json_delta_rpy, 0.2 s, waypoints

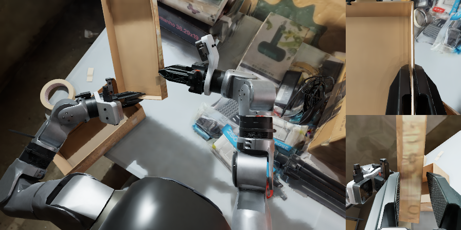R 296 159 248, -19 96 -22, 69 -3 -73, 27. L 234 193 181, 74 -61 -28, -63 -50 -59, 2. Camera 95 25 734, 24 14 -96, 50 -87 0

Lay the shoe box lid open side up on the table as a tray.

{"right": {"position": {"x": 0.3, "y": 0.0, "z": 0.3}, "rotation": {"roll": 0.2, "pitch": -0.3, "yaw": -0.1}, "grip": 0.00}, "left": {"position": {"x": 1.2, "y": -2.0, "z": 1.0}, "rotation": {"roll": 0.5, "pitch": -0.3, "yaw": -0.6}, "grip": 0.00}}
